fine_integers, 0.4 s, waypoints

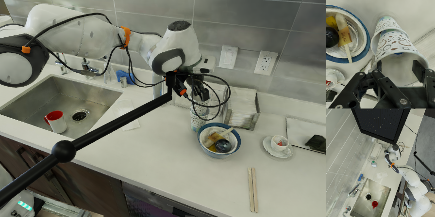R 553 -573 179, 24 -25 -94, 75 66 2, 55. Camera -161 -637 722, 72 23 -65, 30 -95 -1
55261,-57271,17949,11597,25549,-1871,5521

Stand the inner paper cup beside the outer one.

54887,-57688,23019,11599,25697,-2064,5586
